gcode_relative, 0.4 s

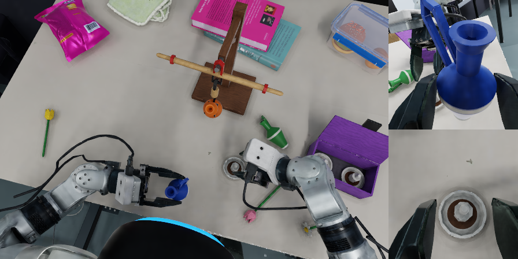R 272 -69 66, 11 73 -68, 99 -17 -2, 40. L 171 45 134, 13 -99 -6, -94 -10 -31, 42. Camera 88 -9 693, 36 9 -93, 25 -97 0

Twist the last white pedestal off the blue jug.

T1 G91 G1 X-1.6 Y-1.3 Z1.3 A-15.3 B2.5 C-2.7 S39.8
T2 G91 G1 X0.0 Y0.0 Z0.0 A0.0 B0.0 C0.0 S27.7
